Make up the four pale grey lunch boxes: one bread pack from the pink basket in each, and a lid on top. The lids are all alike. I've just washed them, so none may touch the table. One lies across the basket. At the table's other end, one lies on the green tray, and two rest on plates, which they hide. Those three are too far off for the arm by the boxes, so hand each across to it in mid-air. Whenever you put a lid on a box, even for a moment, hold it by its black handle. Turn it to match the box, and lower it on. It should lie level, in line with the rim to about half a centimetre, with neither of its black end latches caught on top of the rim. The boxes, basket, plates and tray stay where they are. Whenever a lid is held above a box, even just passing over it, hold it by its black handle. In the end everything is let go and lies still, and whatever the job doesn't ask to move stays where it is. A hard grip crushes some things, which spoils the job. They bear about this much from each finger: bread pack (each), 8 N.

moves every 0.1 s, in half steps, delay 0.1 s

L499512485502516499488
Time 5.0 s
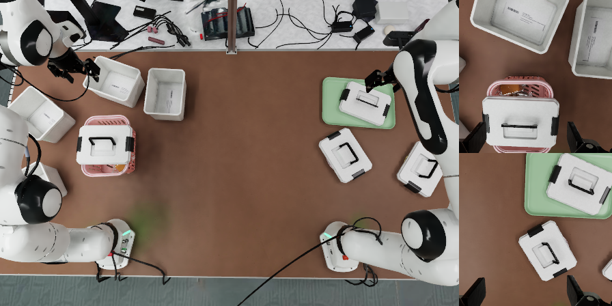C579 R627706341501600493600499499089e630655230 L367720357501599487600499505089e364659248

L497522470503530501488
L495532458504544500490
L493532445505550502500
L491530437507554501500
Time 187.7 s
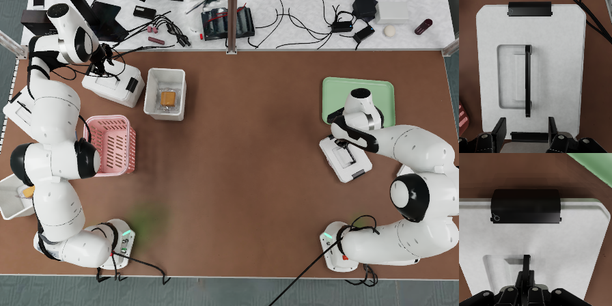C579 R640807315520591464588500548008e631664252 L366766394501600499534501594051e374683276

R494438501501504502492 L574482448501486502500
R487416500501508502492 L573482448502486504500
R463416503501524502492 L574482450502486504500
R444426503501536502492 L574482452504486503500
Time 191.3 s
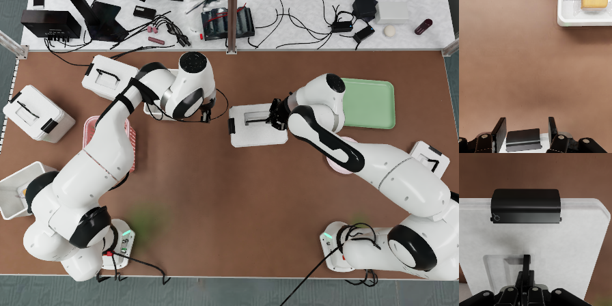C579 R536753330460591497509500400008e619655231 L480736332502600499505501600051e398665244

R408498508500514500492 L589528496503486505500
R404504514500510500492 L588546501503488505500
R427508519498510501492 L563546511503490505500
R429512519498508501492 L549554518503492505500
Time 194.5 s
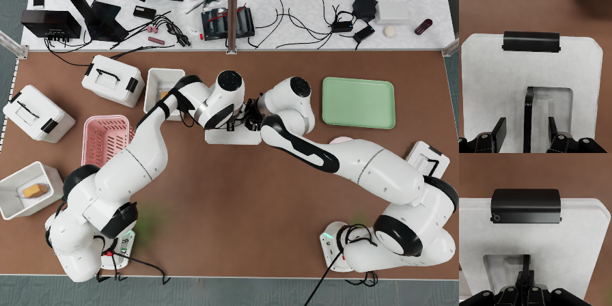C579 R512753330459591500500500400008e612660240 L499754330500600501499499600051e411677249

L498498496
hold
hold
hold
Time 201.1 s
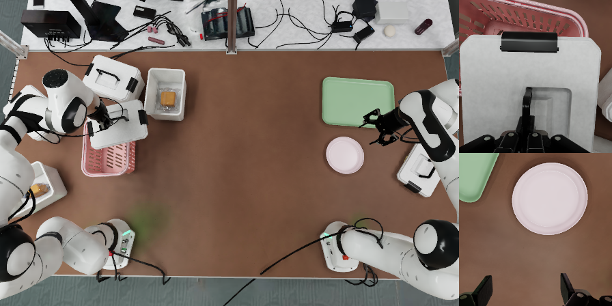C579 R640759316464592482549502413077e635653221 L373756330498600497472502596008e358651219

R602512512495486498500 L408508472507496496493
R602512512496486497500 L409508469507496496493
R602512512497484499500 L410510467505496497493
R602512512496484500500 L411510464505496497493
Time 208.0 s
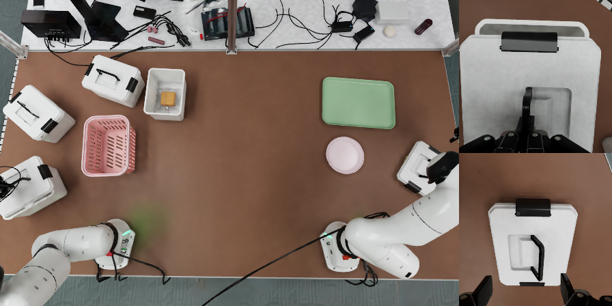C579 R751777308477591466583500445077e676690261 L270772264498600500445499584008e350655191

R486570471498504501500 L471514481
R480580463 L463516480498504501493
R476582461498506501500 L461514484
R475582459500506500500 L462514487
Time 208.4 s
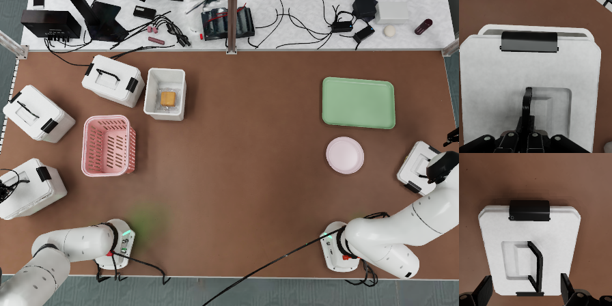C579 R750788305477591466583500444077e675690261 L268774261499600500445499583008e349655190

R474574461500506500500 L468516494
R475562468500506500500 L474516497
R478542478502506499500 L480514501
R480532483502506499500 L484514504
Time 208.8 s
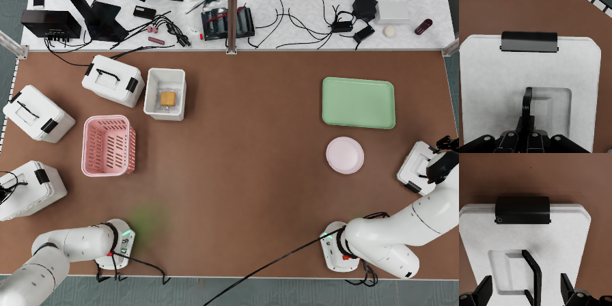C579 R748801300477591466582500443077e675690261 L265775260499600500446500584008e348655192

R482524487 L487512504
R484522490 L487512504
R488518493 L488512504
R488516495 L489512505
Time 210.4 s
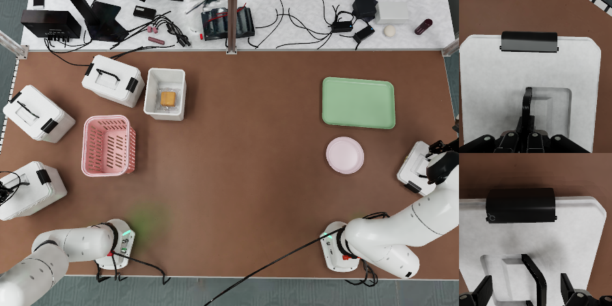C579 R744807297476591467581500441077e674688261 L264779260498600499446500584008e347654197

L496508500
L496504497
hold
hold
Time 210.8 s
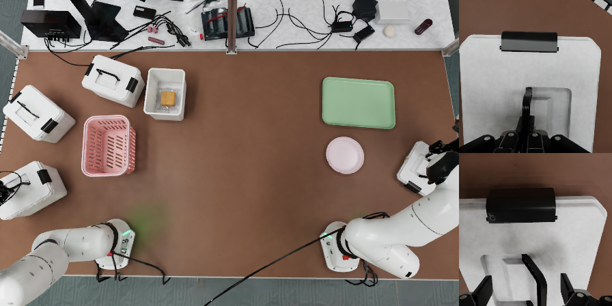C579 R744807297476591467581500441077e674688261 L264781260498600499446500584008e347654200

hold
hold
hold
hold
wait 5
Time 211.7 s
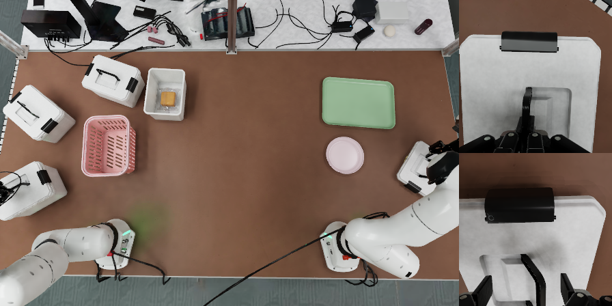C579 R745807296476591467581500441077e674688261 L263781260498600499446500584008e347654200

hold
hold
hold
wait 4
R501500502500500500460 L504502498499500498540
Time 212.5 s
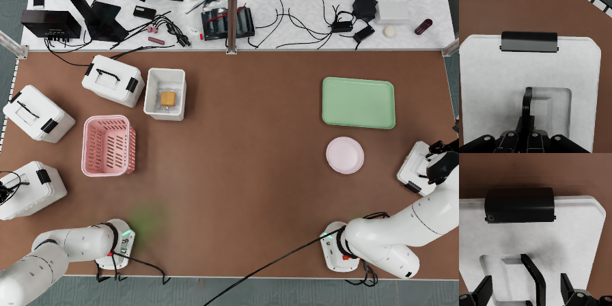C579 R745807296476591467581500441077e674688261 L263780260498600499446500584008e347654199

R501500502500500500460 L504502498499500498540
R501500502500500500460 L504502498499500498540
R501500502500500500460 L502502499499500498532
R501500502500500500460 L503476501499500498523
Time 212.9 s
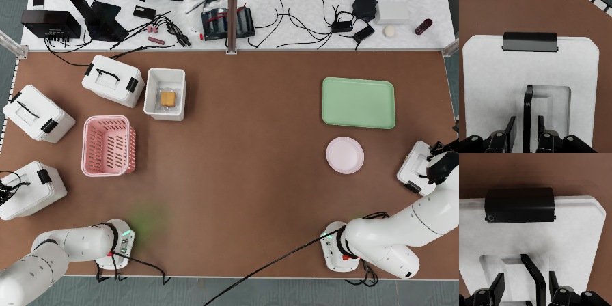C579 R744807296476591467581500441048e674688261 L264780260498600499446500584032e347654199

R500500500500500500460 L504450503500500500514
R500500500500500500468 L517432516500502500505
R500500500500500500478 L531428527
R500502500500500500488 L549438536501502502500
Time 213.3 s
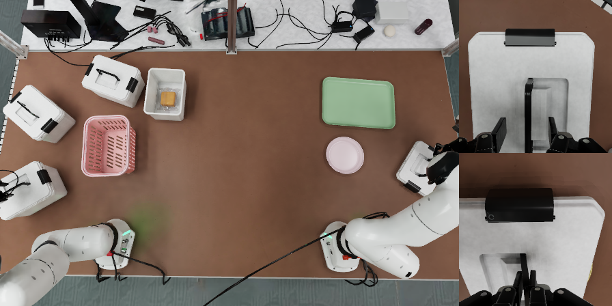C579 R744807297476591467581500441010e674688261 L266775262500600499448501585051e348654196

R501502497500500500492 L559450542500502504500
R501502497500500500492 L564464544
R501502497500500500492 L571474545498502505500
R501482497 L573484544
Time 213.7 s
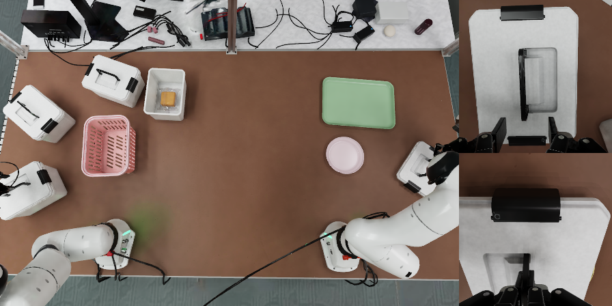C579 R744807297476591467581500441008e674688261 L274766270500600501451500587051e352655190

R499462498 L575488543497500504500
R493436499 L575492543497500504500
R485412501 L576494545499500503500
R456410502498506501492 L579494548498502501500
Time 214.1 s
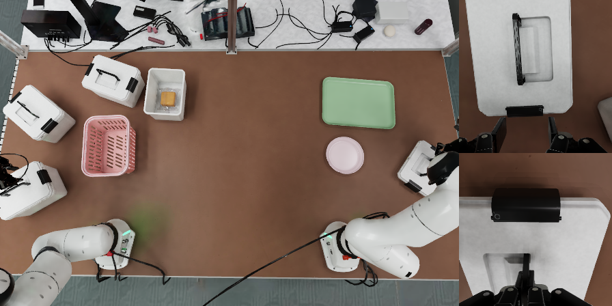C579 R745806297477592468581500441008e674687260 L283763276499600500453500588051e353655188

R431416501496510502492 L584494552
R407434501495512503492 L587494553500500500500
R390448499495514503492 L589494554500500500500
R386456499495514503492 L587496550500502500500
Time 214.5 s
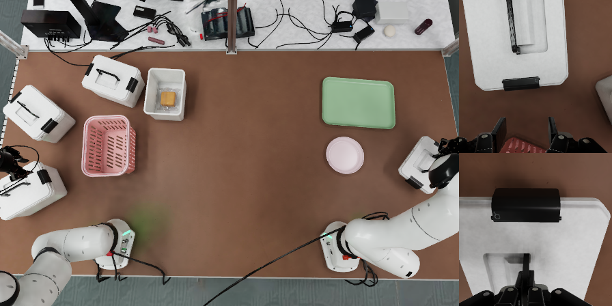C579 R739794300475592470578501438008e669680257 L296760285499600500457500590051e355655188

R383460498496514502492 L588496548
R383462498498514501492 L590496547499500498500
R386464499498514501492 L588496543499500498500
R386466500500514500492 L588496543499500498500
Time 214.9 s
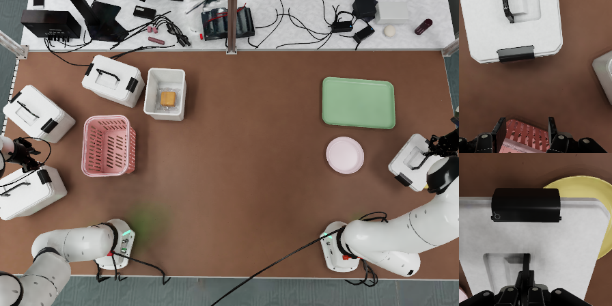C579 R724790302473591469575500434008e662674254 L308758292499600500460500592051e356655188

R387468502502516499492 L589496541500500500500
R392470502502516499492 L588496539500500500500
R392470502502516499492 L590494538500500500500
R392472502501516497492 L592494537499500498500
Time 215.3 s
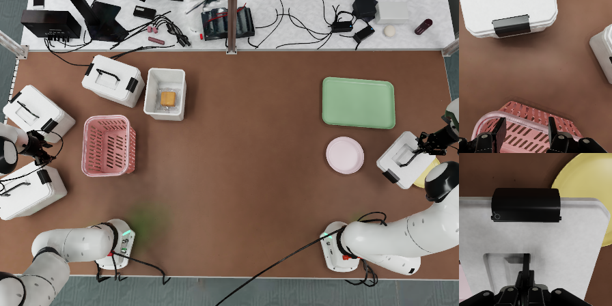C579 R710787304471591471571500429008e656668250 L320756299499600500463499593051e356654189

R394472501501516497492 L589496536499500498500
R394472501501516497492 L588494534497500499500
R394472501502516499492 L587494535498500501500
R394472503502516499492 L587492535498500501500
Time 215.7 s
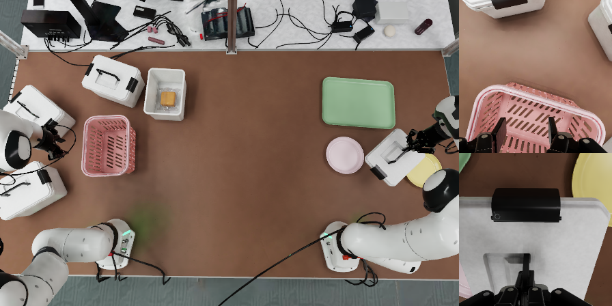C579 R695784306469591472566500425008e651663245 L334754303499600501466499594051e357654190

R396472502502516499492 L587492535498500501500
R396472502502516499492 L587492535496500500500
R396472502502516499492 L587494535496500500500
R396472502502516499492 L586496538
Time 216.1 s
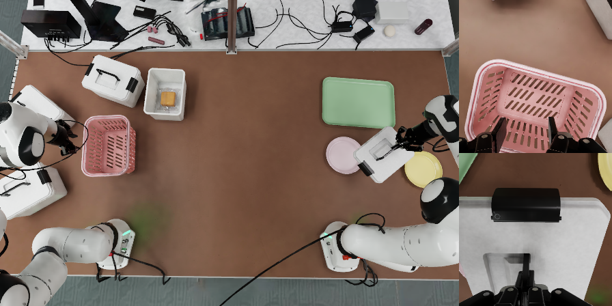C579 R681781309467591474562500421008e646660240 L347752307500600502469498595051e357654191

R396472502501516497492 L586498538496500502500
R398472501501516497492 L588500537
R398474501502516499492 L588500534496500502500
R399474503500516500492 L590500533496500500500
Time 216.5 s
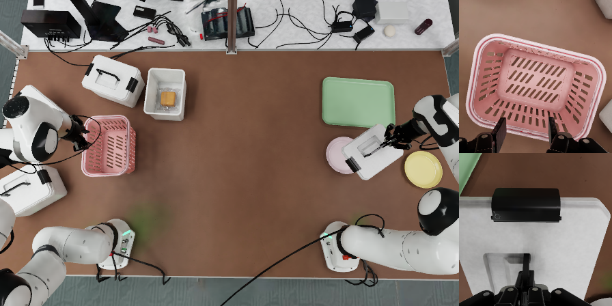C579 R667778311466591476557500418008e642657235 L359750311500600502472498596051e358653193

R401474502500516500492 L590500533
R401474502500516500492 L589500532494500501500
R402474504502516499492 L589500532
R401474502502516499492 L591500531495500503500
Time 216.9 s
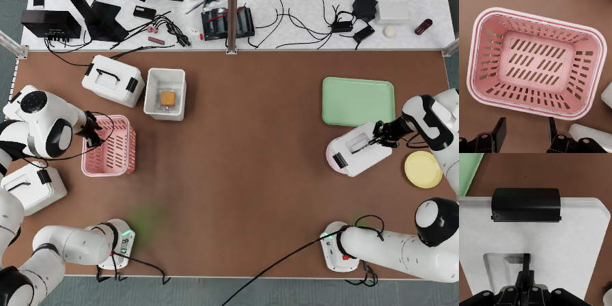C579 R653775313465591478552500414008e638655230 L373748314500600502475498597051e359652197

R401474502502516499492 L593500530
R401474502502516499492 L592502528496498502500
R403474501500516500492 L591502526496498500500
R403474503500516500492 L593502525496500500500
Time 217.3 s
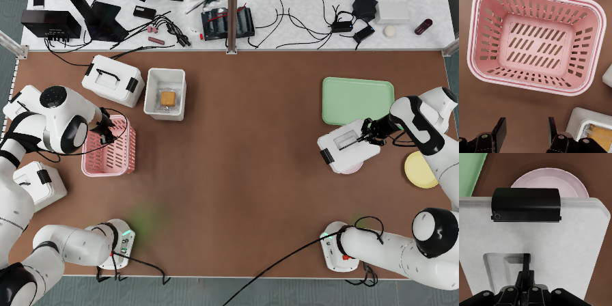C579 R638772315464591481546500411008e635654226 L386746317500600502478498598051e361652201

R403474503500518500492 L593502525
R404474505500518500492 L595502525494498501500
R403474503500516500492 L594502523495498503500
R403474503500516500492 L595504525496500502500
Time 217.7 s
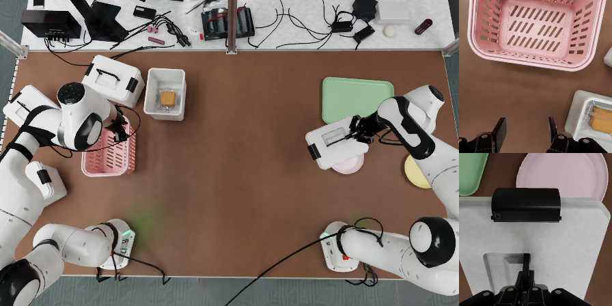C579 R624769318462591483540500408008e633653223 L399744318500600502481498598051e363651205

R403474503502516499492 L595504525
R404474505502516499492 L595504525496498500500
R406474504500516500492 L594504523496498500500
R406474504500516500492 L597504524494500501500
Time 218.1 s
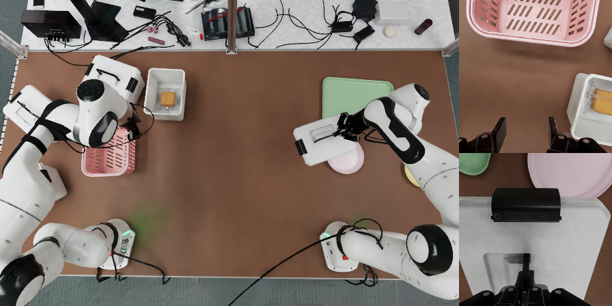C579 R612767320462591486535500406008e631653221 L410743319500600502484498599051e366651209

R406476504500516500492 L597504524
R406476504500516500492 L597504525494498501500
R404474505500516500492 L597506525496498502500
R405474507498516501492 L597506525496498502500
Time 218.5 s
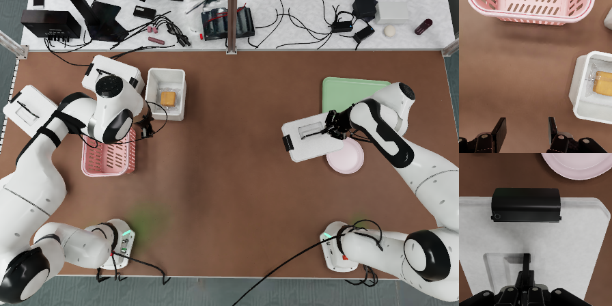C579 R596764322461592489529500404008e629652219 L425740321500600502487498599051e369651215

R406472509498516501492 L597508525496498502500
R406470513499516503492 L596506526496500502500
R405470516499516503492 L594506527
R403470517499516503492 L592508528497500504500
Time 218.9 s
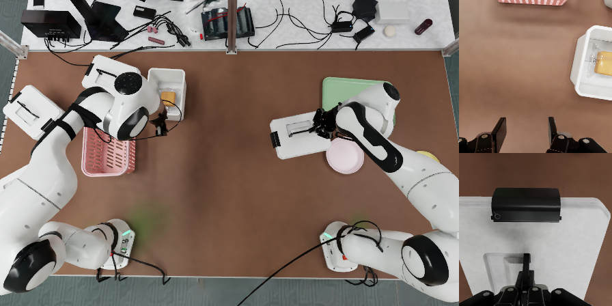C579 R583761323461592491522500403008e627652219 L439739322502600501490499600051e372652222

R402470518498516501492 L592508528
R401472520498516501492 L591508531498500505500
R400474523496514502492 L592510533499500507500
R398478524497514504492 L592510533499500507500
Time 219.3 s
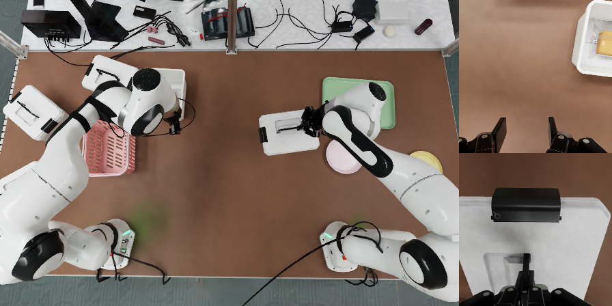C579 R569757324461592495516501401008e625653219 L452737323503600501493500600051e376653228

R399480526497514504492 L592510533499498507500
R399482526497516504492 L593510534498498505500
R399480526496516502492 L593512534498498505500
R398482524496514502492 L594512536500498504500
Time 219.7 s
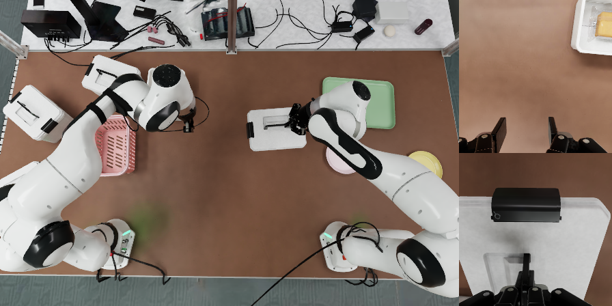C579 R555755326460592498509502400008e623653221 L464735324503600500496500600051e381656236

R398484524496514502492 L596514535501498506500
R398488524496512500492 L596516533501498506500
R399492521497510499492 L596518533501500506500
R399496521497506499492 L596526533
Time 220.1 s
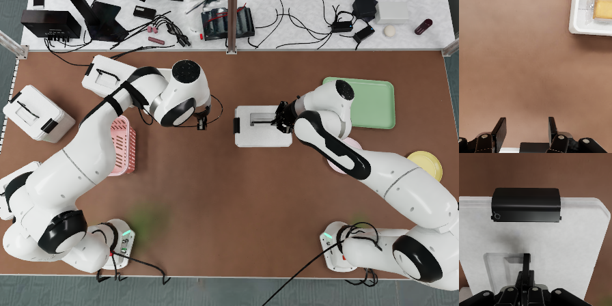C579 R541752328459591500503501400008e621654225 L477733325503600500499500600051e388661243

R398500519 L597532534501498506500
R397504517 L595552533501498506500
R399506517 L591568531500496504500
R423506516 L570564528500494504500
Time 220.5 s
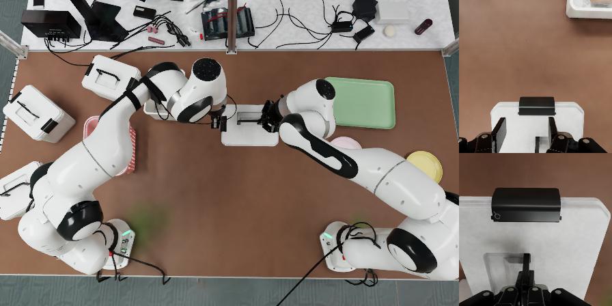C579 R527752328459591500502501400008e618656231 L489734327502600500502500600051e395667250

R429506515 L553570525501492506500
R438506515 L538568523503492505500
R440504514 L532566520503494505500
R448504512 L527558518504494504500
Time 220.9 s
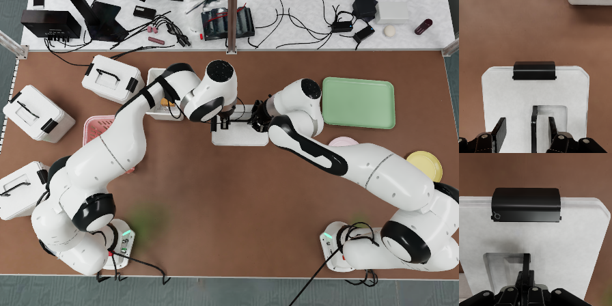C579 R518752329459591500502501400008e615658236 L495741328502600498502502600051e400673254

R463504511 L525556519506494504500
R477502512 L521554519506494504500
R486502512 L518552518506492504500
R489500510 L518552518506492504500
